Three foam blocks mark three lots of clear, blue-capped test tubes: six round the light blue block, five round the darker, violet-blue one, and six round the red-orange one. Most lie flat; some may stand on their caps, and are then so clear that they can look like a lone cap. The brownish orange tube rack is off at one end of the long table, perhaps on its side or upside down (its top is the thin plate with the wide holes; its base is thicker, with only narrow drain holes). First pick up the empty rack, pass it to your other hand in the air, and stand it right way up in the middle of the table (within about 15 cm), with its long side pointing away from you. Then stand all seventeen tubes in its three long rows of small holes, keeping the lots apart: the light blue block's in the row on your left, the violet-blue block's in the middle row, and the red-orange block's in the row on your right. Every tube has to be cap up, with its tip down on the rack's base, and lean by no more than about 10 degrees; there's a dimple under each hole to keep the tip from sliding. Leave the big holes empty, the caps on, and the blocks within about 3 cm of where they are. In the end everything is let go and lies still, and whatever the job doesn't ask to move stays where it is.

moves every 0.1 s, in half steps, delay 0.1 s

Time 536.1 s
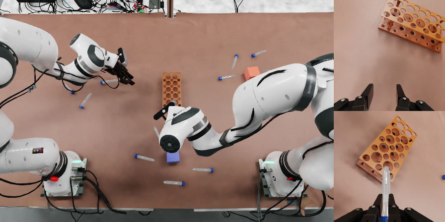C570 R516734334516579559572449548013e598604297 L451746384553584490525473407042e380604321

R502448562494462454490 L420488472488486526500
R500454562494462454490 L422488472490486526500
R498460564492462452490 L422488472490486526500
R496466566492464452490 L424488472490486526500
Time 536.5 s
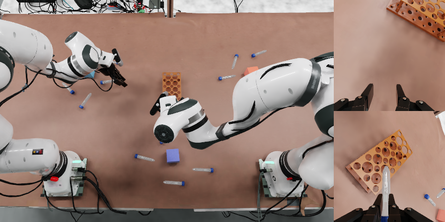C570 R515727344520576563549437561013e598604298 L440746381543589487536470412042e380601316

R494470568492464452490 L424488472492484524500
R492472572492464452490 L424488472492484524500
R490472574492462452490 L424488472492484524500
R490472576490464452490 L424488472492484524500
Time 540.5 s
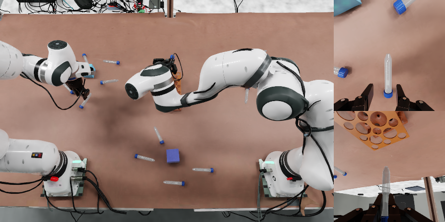C570 R507715397542553573413501550013e581630315 L384748362490598482589501454042e377593299

L502504502
L502504502
L502504502
L502504502
L502504502
L502504502
L502504502
L500504502
L500504502
R498532500 L502518500
R498562500 L504532500
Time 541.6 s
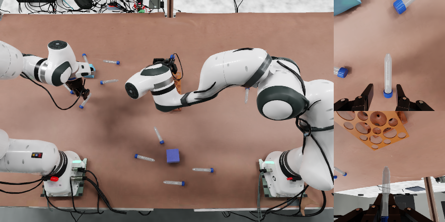C570 R507715397542553573413501550013e581631315 L384749362490598482589500454042e377593300

R496568500 L504534502
R494568502 L506540504
R490558504 L506542506
R488538506504502504490 L506538506
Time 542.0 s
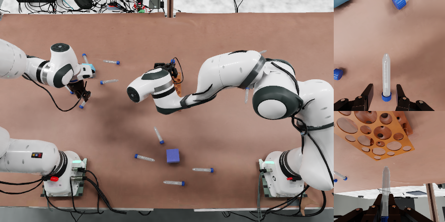C570 R508724396543554572413504549013e580634317 L384753361490598480589500454042e377594303

R488524508506502504490 L504534506
R488512508506502504490 L502522508
R488504506506500504490 L502512510
R488500506506500504490 L500504512
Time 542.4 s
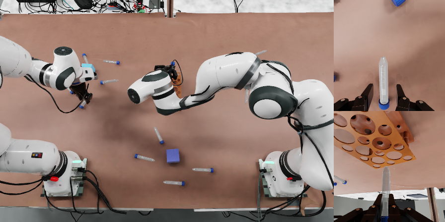C570 R508728397544554572413504550013e579637318 L384757360490597480589500454042e377596308

R490498504508500504490 L500502512
R490498504508500504490 L500502510
R490500504506500504490 L500504508
R490504504506500504490 L500506506
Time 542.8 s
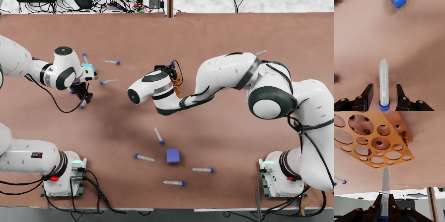C570 R507728397543554572413503550013e579638317 L385758361490598481589500454042e377596308

R494508504 L500508502
R496514502 L500510502
R498518502 L500510500
R500518504 L500510502
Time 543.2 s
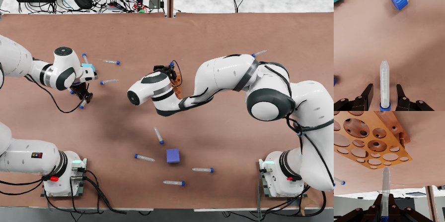C570 R506729397543553573413502550013e578638317 L384758361490598481589500454042e377597309

R500518504 L500508502
R500522504 L502506502
R498524502 L502504502
R498532502
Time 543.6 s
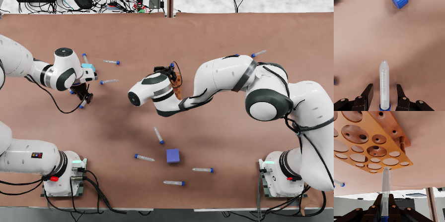C570 R507732397543553573413501550013e577640317 L384759361490598481589500454042e377597310

R498536502
R498532502
R498530504
R498524504
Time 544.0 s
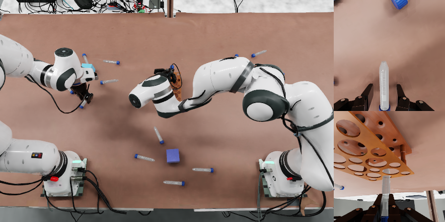C570 R507737397543553573413502550013e576642317 L385759361490598481589500454042e377597310

R498522504
R498520502
R498520502
R498520502
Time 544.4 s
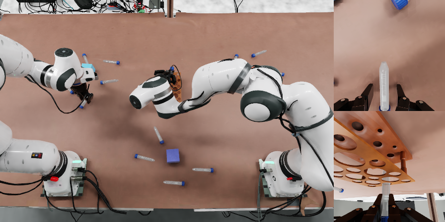C570 R507740397543553573413502550013e575644318 L385760362490598482589500454042e377597310

R498516502
R498510502
R498504504
R498502504500500502516 L500498500500500500460
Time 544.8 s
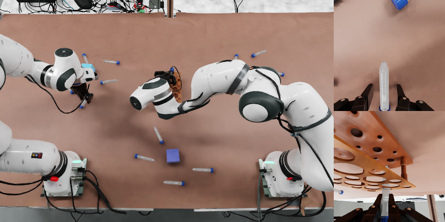C570 R506742397543553573413502550013e575646318 L385760362490598482589500454042e377597310

R498500504500500502516 L500500500500500500460
R500500502500500500516 L500500500500500500460
R500502500500500500507 L500500500500500500474
L500500500500500500487
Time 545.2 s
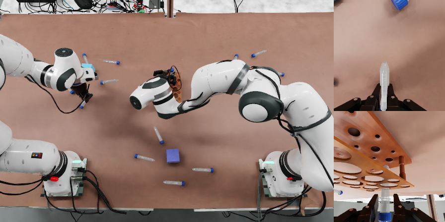C570 R506742397543553573413501550029e575646318 L385760362490598482589500454013e377597310

L500500500500500500487
L500500500500500500487
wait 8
R490486480 L500482500
R478472460 L500464500
R478466454502504510513 L500460500502484500490
R484462452502510518513 L500460496504466500490
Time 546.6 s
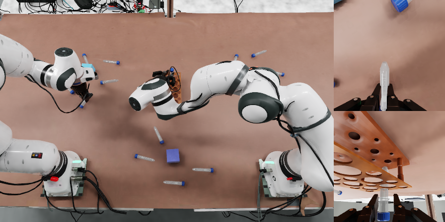C570 R504742395541553574413500549030e574646317 L385759363490598482589501454013e377597310

R496460454502516524512 L504460490504452498490
R506460456500518526500 L506462486504446498490
R512462454500518526500 L508466480502448498490
R516468450498516522500 L508470478502452498490
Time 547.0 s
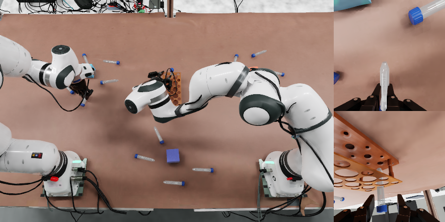C570 R499738391539555574416487553042e574644315 L386757365494598484597502474013e377596308

R520474450498512520500 L510472476500460498490
R524480460496508512500 L508474478500472496490
R526484464496506510500 L508476478500476496490
R526488468494506510500 L510478480500478496490
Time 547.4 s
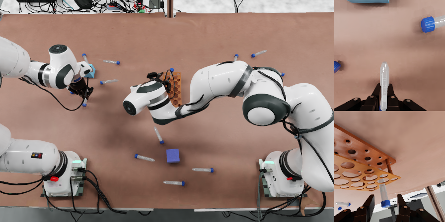C570 R498735386537557573421478557042e575640314 L386756364496599484600502492013e377595307

R524488466494506512500 L510478480500478498490
R522486464494508512500 L510478480500476496490
R522484462494508512500 L512478482502476496490
R522484466494506510500 L512478482502480496490
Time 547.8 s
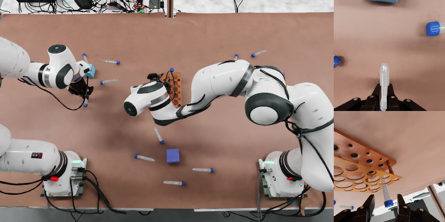C570 R498735384536559572424474559042e575639314 L387756364498599484600502503013e377595306

R524486472494504506500 L510478482502488496490
R524488478494502502500 L508480482502492496490
R526490482494502502500 L508480484502494496490
R524492482494502502500 L508480484
